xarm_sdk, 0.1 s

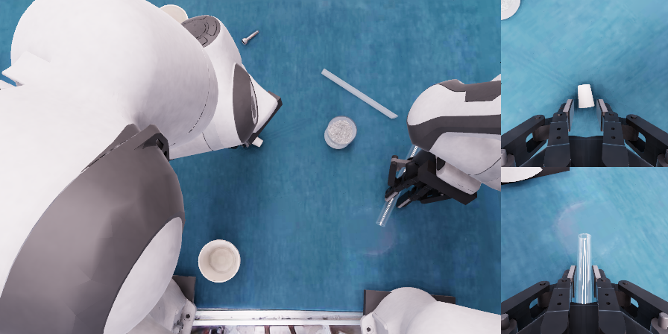R 244 -220 32, -41 30 -86, 38 91 14, 19. L 352 82 23, -14 -22 -97, -84 55 0, 29. Camera 122 57 850, 19 2 -98, 7 -100 0
right.set_servo_cartesian([244.3, -220.4, 32.1, 171.0, -29.4, 161.6])
right.set_gripper_position(185)
left.set_servo_cartesian([352.4, 82.4, 23.2, -180.0, -15.0, -123.1])
left.set_gripper_position(291)

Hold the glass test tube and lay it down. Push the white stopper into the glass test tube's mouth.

right.set_servo_cartesian([244.4, -221.4, 28.1, 171.1, -29.8, 161.6])
right.set_gripper_position(2)
left.set_servo_cartesian([351.7, 82.9, 25.1, -180.0, -15.0, -123.1])
left.set_gripper_position(289)
